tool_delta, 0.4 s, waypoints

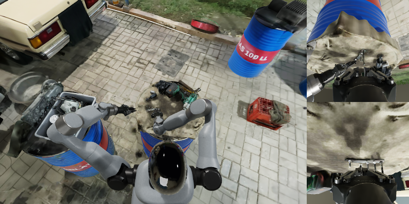R 6 1213 666, -12 60 79, -99 0 -15, 5. L -152 1111 611, 67 64 36, -48 1 88, 15. Camera 1252, -1 85 52, 100 1 0

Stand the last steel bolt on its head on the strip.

R502494505501500500495 L500500500500500500501
